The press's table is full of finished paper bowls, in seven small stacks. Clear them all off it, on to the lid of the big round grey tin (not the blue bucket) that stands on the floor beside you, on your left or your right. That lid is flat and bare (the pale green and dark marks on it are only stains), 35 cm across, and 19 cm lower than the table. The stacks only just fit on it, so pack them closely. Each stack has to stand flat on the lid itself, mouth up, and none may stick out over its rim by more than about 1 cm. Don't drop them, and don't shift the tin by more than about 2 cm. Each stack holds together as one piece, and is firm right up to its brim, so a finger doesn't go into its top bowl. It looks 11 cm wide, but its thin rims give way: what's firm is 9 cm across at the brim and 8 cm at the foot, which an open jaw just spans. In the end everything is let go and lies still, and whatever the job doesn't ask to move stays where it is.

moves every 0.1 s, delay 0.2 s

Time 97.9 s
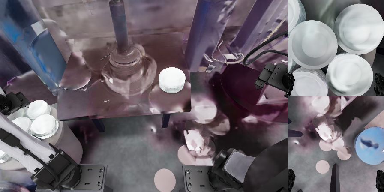C554 R595597319523593528577500437093 L362645331477595522568499574093

L588464498499529499500
L594471507498533498500
L596475508497534497500
L596477506496534497500
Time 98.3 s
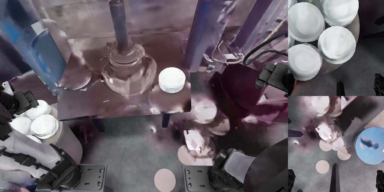C554 R595597319523593528577500437093 L383632328477593528579501561093

L594478504496533497500
L593480500496532497500
L590481498495530497500
L587480497496529498500
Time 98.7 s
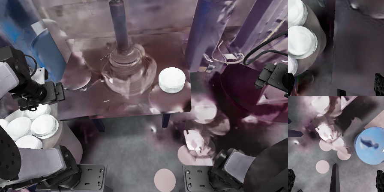C554 R595597319523593528577500437093 L416623336491593535597501523093

L584476499497527499500
L582472501500527500500
L581472502500527501500
L579478503499526501500
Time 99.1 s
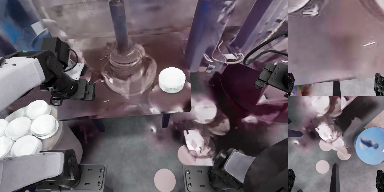C554 R595597319523593528577500437093 L443619337504594533600499490093

L578482505499524502500
L577483510500522502500
L577482515500520501500
L576483522501517501500
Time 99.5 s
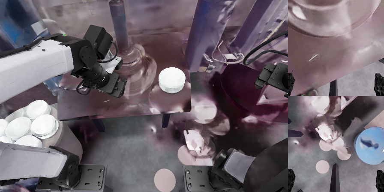C554 R595597319523593528577500437093 L471615340514595529591499459093

L575484525501516501500
L571486525501514501500
L566487525500513502500
L551489518500510502500
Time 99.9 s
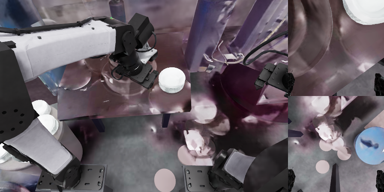C554 R595597319523593528577500437093 L498612350520594526581499441093

L538490512499508502500
L518492500498506503500
L506493494498505503500
L500494491499504503500
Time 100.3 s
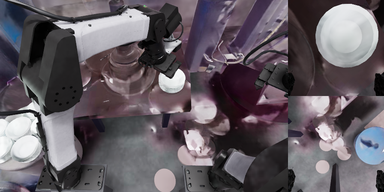C554 R595597319523593528577500437093 L516611359523594526577499436093

L500494490499504503500
L500493492499504502500
L501493492499504502500
L501493493500504502500
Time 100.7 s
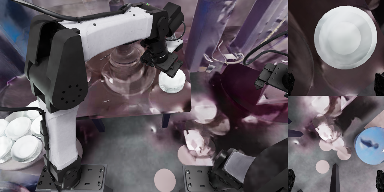C554 R595597319523593528577500437093 L517611359522594525576499435093

L502493493500504501500
L502493493500504501500
L502493493500504501500
L502493493500504501500
L502493493500504501500
L501493494500504501500
L501493496501503501500
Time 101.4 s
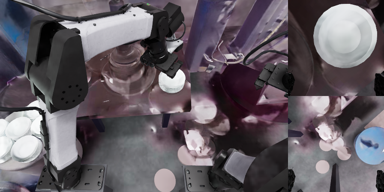C554 R595597319523593528577500437093 L517611359522595524576499435093

L500493498
L500494499
L500494499
L500494500
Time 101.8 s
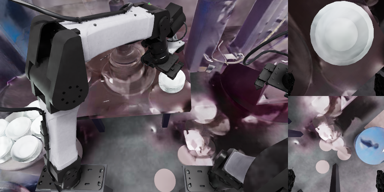C554 R595597319523593528577500437093 L517611358521595523574500433093

L500494500
L500494500
L500494501
L500494500
L500494500
L500494500
L501507501
L503519501
L505537500
L507551500
L512553505
L517551511503499498500
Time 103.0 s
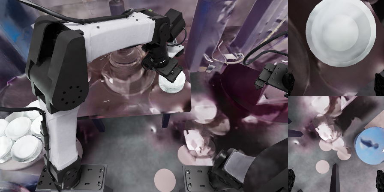C554 R595597319523593528577500437093 L517616356521595522574500433093

L521536519503498498500
L522523523503498498500
L524511527503498498500
L526501530504498497500
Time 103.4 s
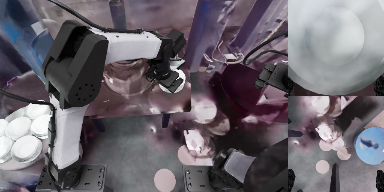C554 R595597319523593528577500437093 L521631357519596520573500432093

L523498527504498497500
L517502521
L507507510
L500508503498498503500
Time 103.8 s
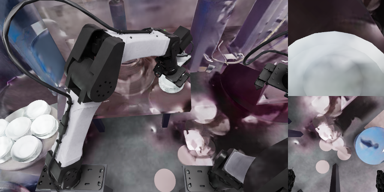C554 R595597319523593528577500437093 L530632368524594525573500432093

L496507499498498503493
L497505500499498502493
L497490500499498502486
L496475500499498501486
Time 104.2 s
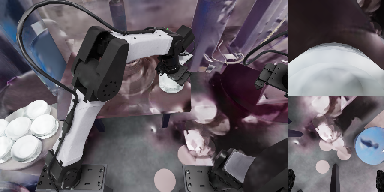C554 R595597319523593528577500437093 L531633368523594524573500432089

L492453496500498501486
L488437493500498500493
L467440476500498500493
L450442462501498499493
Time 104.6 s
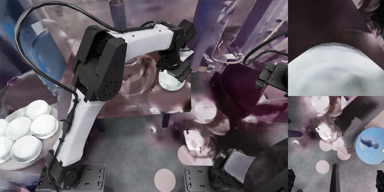C554 R595597319523593528577500437093 L530627368521595523573500432087

L436450452
L436459453503499498490
L447473466503499497490
L457484477503499498490
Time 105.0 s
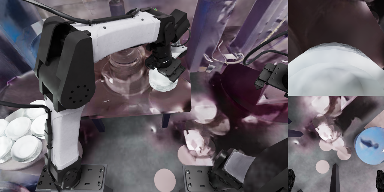C554 R595597319523593528577500437093 L517613354520596521573500432087

L476490491503499497490
L489493498503500497490
L496493503503500497490
L497493504503500497490
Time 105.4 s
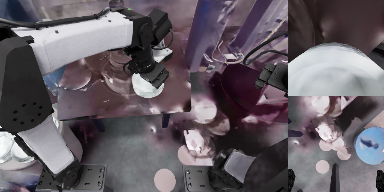C554 R595597319523593528577500437093 L505609345519596521573501432087

L497493504503499497490
L497493504503499496490
L497493504503499496490
L497493504503499496490
L497493504503499496490
L497492504503499496490
L498492503503499497490
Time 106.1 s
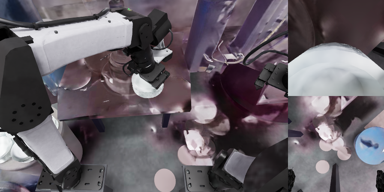C554 R595597319523593528577500437093 L504609345519596521573501432087

L500493502502500497490
L501495501
L501496501
L501496501
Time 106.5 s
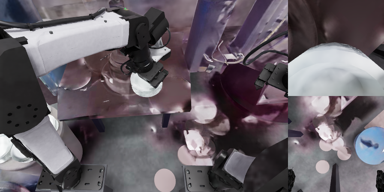C554 R595597319523593528577500437093 L504608346520595523574501432087

L501496501
L501496501
L501496501
L500496501
L500497501
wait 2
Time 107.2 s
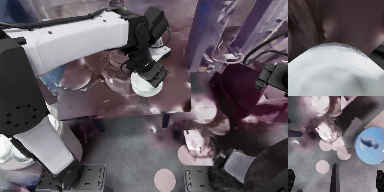C554 R595597319523593528577500437094 L504607346521595523574500432087

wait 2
L485501498500497500490
L471502496500494500490
L448502492501488500490
L434502491501484500490
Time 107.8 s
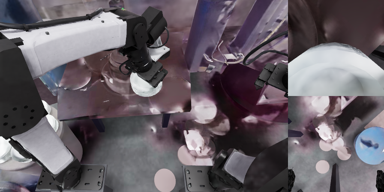C554 R595597319523593528577500437094 L500608345521595523575500434087

L424503490501481500490
L420504491501479500490
L419506491500477500490
L419507490500477501490
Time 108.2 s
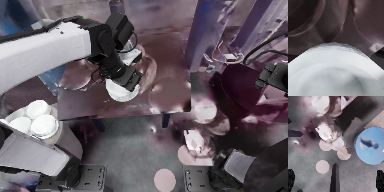C554 R595597319523593528577500437094 L479609342517595528586500449087

L419507488499476501490
L419508486498475501490
L420509483497474500490
L421511480496474499490
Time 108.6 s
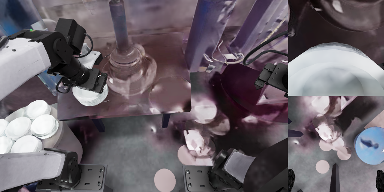C554 R595597319523593528577500437094 L446610339506593535598501482087

L423513476496474499490
L424514474496474499490
L426515475497475499490
L425516479499476499490
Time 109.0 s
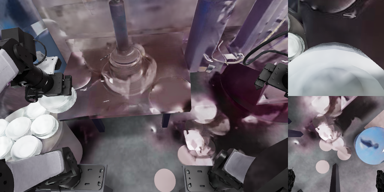C554 R595597319523593528577500437094 L420612333494594534599501514087

L423523491499480498490
L422528502499483498490
L421529519500488499490
L416523533503490502490
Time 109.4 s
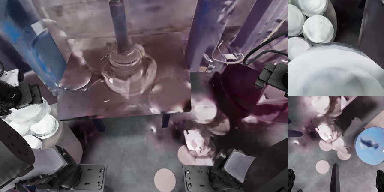C554 R595597319523593528577500437094 L395618323486595528590500544087

L414522544505493504490
L416525546505494504490
L420529547504496503490
L424532548503497502490
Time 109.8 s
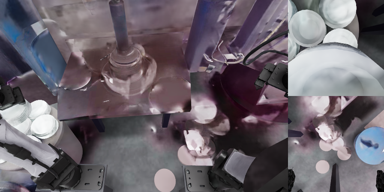C554 R595597319523593528577500437094 L370628330485596524583499555087

L425534548502497501490
L427536547501497501490
L437545539500496499490
L449554530499496497490
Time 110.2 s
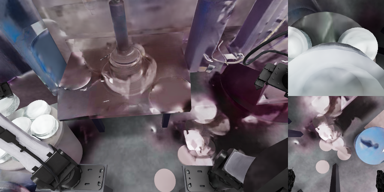C554 R595597319523593528577500437094 L345638344480594527582501558087

L473566514497497495490
L491574504497497494490
L502573498497497494490
L500569500499497497490
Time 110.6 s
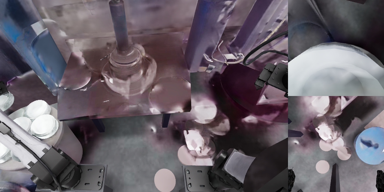C554 R595597319523593528577500437094 L328651355478593528581502559087

L500559501499497498490
L502553499499497498490
L503546498499498497490
L503543498499498497490
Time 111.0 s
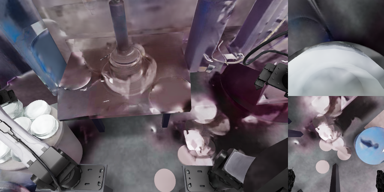C554 R595597319523593528577500437094 L328667355480594527581501559087

L504537497499497497490
L505530497499497497490
L504523497499497497490
L505521497499498497490
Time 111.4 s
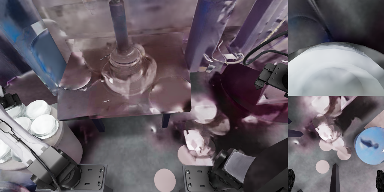C554 R595597319523593528577500437094 L327673355479594527581501559087

L506522496498498496490
L506522495498497496490
L507522495498497496490
L507522495498498496490
L507522495498498496490
L507522495498497496490
L507522495498498496490
L507522495498498496490
L507522495498497496490
L500500500500500500490
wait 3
L502505499500499498490
L504510499500499497490
L505514498499499497490
L507517497499498496490
L508521497498498496490
L510525496497498496490
L510525496497498496490
L510524496497498496490
L510524496497498495490
L510525496497498495490
L510524496497498495490
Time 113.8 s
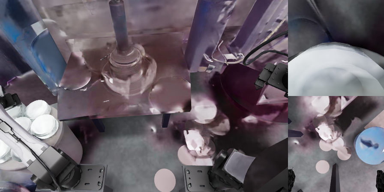C554 R595597319523593528577500437094 L327673356478593528581501559087

L510524496497498496490
L510524496497498495490
L510525496497498495490
L510524496497498496490
L510524496497498495490
L510525496497498495490
L510524496497498495490
L510524496497498495490
L500500500500500500490
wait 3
L506515498499499498490
L511529496498498496490
L513535495498498496490
L515540494497498495490
L514538494497498495490
L514534495497498495490
L512528495497498495490
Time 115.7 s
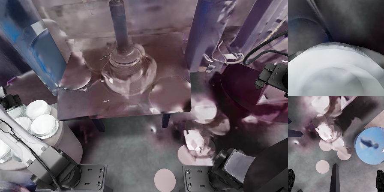C554 R595597319523593528577500437094 L327676355478593528581501559087

L510524497497498496490
L510523497498498496514
L509523497498498496508
L509523497498498496506
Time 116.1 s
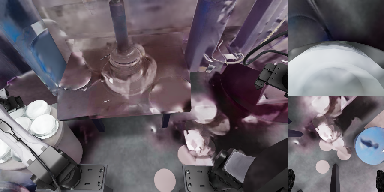C554 R595597319523593528577500437094 L328678355479594528581501559087

L511524496497498496500
L511524496497498496500
L511524496497498495500
L510511496497498495500
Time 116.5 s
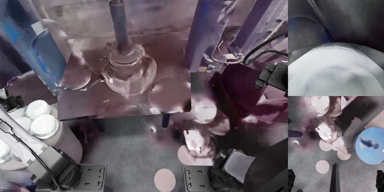C554 R595597319523593528577500437094 L328678355478593528581501559093

L509498497497498495500
L508477497497498495500
L506457498497498495500
L504434499498497497500
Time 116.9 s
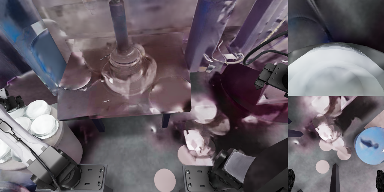C554 R595597319523593528577500437094 L328678355479594528581501559093

L502418500500497499500
L510416490500493500500
L521424478500490499500
L536439462499486497500
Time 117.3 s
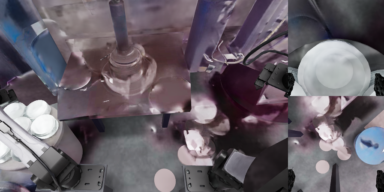C554 R595597319523593528577500437094 L328660354479594527580501559093

L544452451498483496500
L545460446498480496500
L541458446499479498500
L536457450499479500500
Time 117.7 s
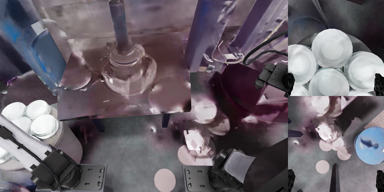C554 R595597319523593528577500437094 L340634344474592529573499568093

L533458453499480500500
L527470461498483499500
L523483467497486497500
L516499476496489495500
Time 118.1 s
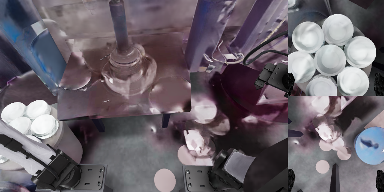C554 R595597319523593528577500437094 L349619333466590528563499578093

L511508483495492494500
L507511487495494495500
L506510489495495496500
L505510490495495496500
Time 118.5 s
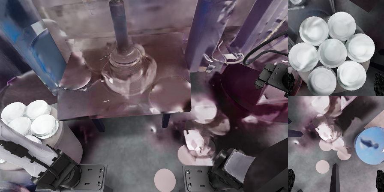C554 R595597319523593528577500437094 L353614328464590527557498582093

L505509491496496496500
L505508491496496496500
L505508491496496496500
L505508491496496496500
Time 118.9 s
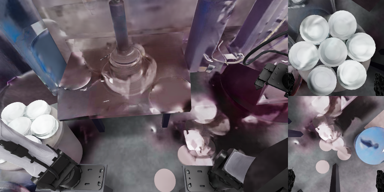C554 R595597319523593528577500437094 L353614328465590526557499582093

L504508491496496496500
L504508492496496497500
L503507493496497497500
L503507494497497498500
L503507494497497497500
L503506494497497498500
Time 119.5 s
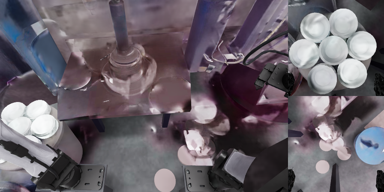C554 R595597319523593528577500437094 L353615327465590525556499583093

L502506495497498498500
L502506495497498498500
L503506495497498498500
L503506495497498498500
L503506495497498498500
L502506495497498498500
L502506495497498498500
L502506496497498498500
L502505496498498498500
L502505496498498498500
L502505497498499498500
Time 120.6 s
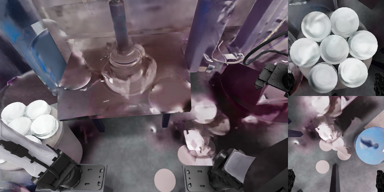C554 R595597319523593528577500437094 L353615326465591524555499583093

L502505497498499498500
L502505497498499498500
L502505497498499498500
L502505497498499498500
L502505497
L501504498
L500504499
L500503499
L500503500
